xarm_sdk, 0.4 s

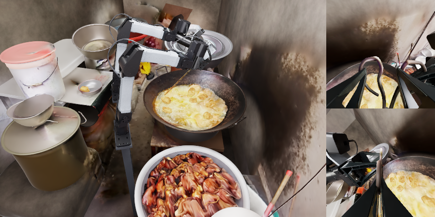R 477 2 432, 54 81 -24, 60 -57 -57, 6. L 523 60 436, 74 -62 -27, -59 -79 16, 64. Camera 33 -1008 948, 17 76 -63, 98 -22 0
right.set_servo_cartesian([476.6, 2.4, 432.4, -112.9, -52.1, -15.2])
right.set_gripper_position(50)
left.set_servo_cartesian([523.4, 60.2, 436.3, 148.5, -71.7, -6.8])
left.set_gripper_position(558)

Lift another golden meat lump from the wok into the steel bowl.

right.set_servo_cartesian([460.7, 11.4, 443.8, -111.9, -55.0, -11.6])
right.set_gripper_position(0)
left.set_servo_cartesian([526.0, 57.8, 434.2, 148.7, -71.6, -6.4])
left.set_gripper_position(570)
